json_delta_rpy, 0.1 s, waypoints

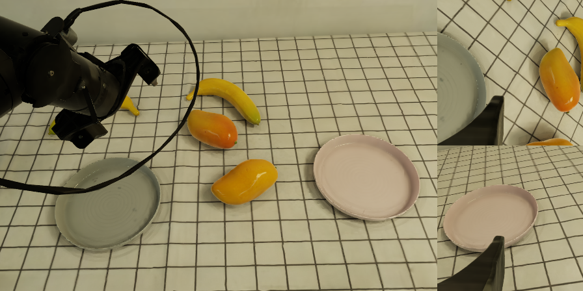R 177 -300 146, 94 -4 -34, -9 -99 -14, 100. L 390 179 218, 59 -10 -80, 49 -74 45, 93. Camera 23 31 579, 62 3 -78, 0 -100 -4

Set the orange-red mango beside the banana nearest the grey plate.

{"left": {"position": {"x": 33.5, "y": -33.5, "z": -23.9}, "rotation": {"roll": -1.3, "pitch": 2.3, "yaw": 2.7}, "grip": 0.92}}
